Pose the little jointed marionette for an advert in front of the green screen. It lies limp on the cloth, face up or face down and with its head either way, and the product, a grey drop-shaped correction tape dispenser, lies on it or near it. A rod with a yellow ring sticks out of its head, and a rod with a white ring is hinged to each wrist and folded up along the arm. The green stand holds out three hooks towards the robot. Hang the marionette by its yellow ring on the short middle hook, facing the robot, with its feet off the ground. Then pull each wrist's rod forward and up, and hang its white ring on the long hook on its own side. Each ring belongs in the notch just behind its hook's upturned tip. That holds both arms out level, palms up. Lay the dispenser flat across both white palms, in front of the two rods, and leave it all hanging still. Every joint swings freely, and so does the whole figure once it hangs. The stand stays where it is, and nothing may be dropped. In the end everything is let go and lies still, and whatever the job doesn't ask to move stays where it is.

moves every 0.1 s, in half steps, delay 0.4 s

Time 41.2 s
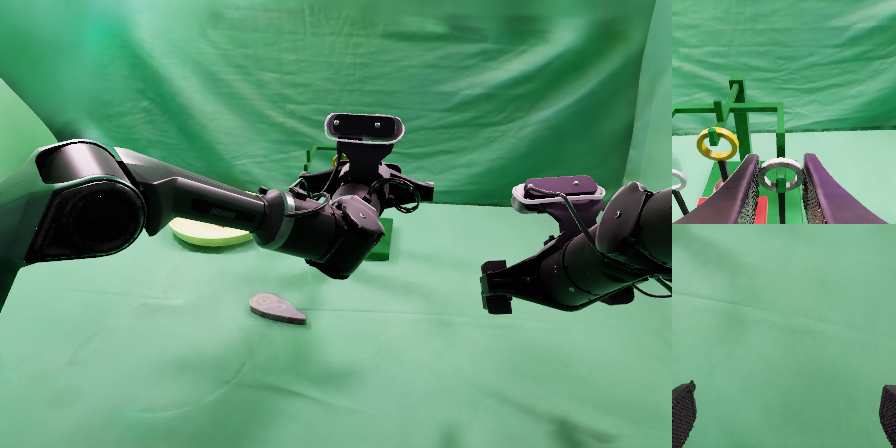C528 R553601387495571570600501506099 L509583438516512598599500484024

hold
hold
L500500500498500498516
L500500500498500498516
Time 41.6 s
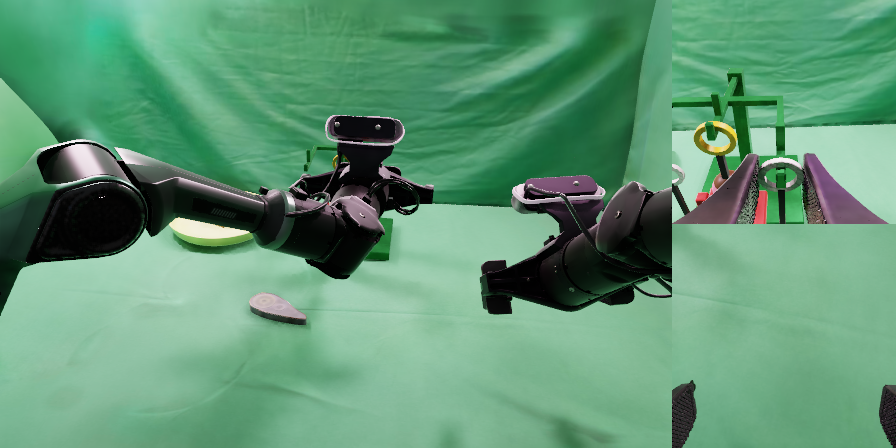C528 R553601387495571570600501506099 L509585438516514598599500484024

L500500500500500498510
hold
hold
hold
L497498480
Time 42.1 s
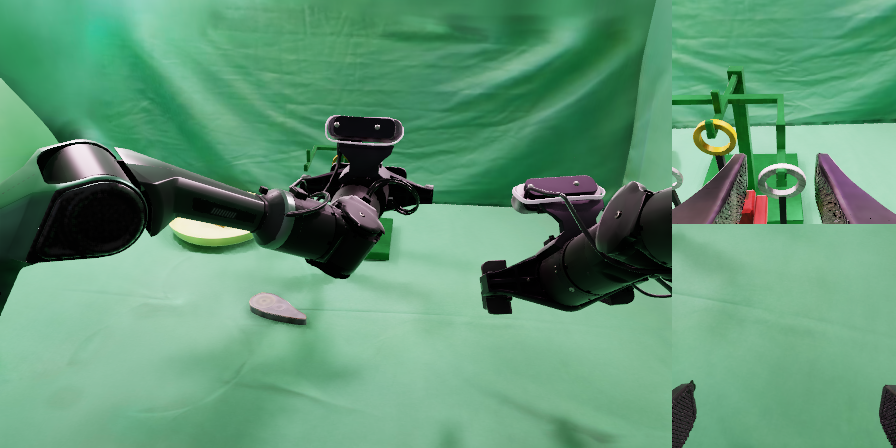C528 R553601387495571570600501506099 L509585438516515598599499484038

L492498461
L472504462496500501500
L458500466496500501500
L437504486492498501500
